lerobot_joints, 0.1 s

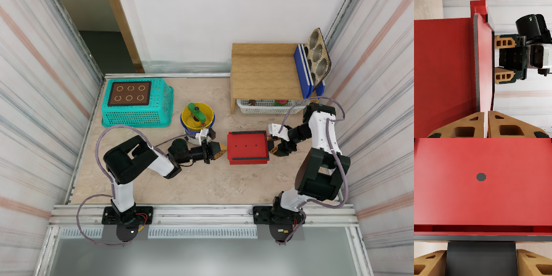R joints -17 88 70 -84 -37 -110, 240 -277 153, 1 62 -79, 100 -3 -1, 44. L joints -48 110 34 77 31 -91, 231 -88 144, 18 -98 2, 1 2 100, 0. Camera -168 -28 960, 48 1 -88, 0 -100 -1
{"right_j1.pos": -17.3, "right_j2.pos": 88.2, "right_j3.pos": 69.7, "right_j4.pos": -84.3, "right_j5.pos": -36.9, "right_j6.pos": -110.0, "right_grip.pos": 47, "left_j1.pos": -48.4, "left_j2.pos": 109.7, "left_j3.pos": 34.1, "left_j4.pos": 77.2, "left_j5.pos": 31.3, "left_j6.pos": -90.9, "left_grip.pos": 0}

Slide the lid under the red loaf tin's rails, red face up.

{"right_j1.pos": -18.4, "right_j2.pos": 88.9, "right_j3.pos": 70.0, "right_j4.pos": -84.9, "right_j5.pos": -36.7, "right_j6.pos": -111.8, "right_grip.pos": 0, "left_j1.pos": -48.4, "left_j2.pos": 109.7, "left_j3.pos": 34.1, "left_j4.pos": 77.1, "left_j5.pos": 31.3, "left_j6.pos": -90.9, "left_grip.pos": 0}
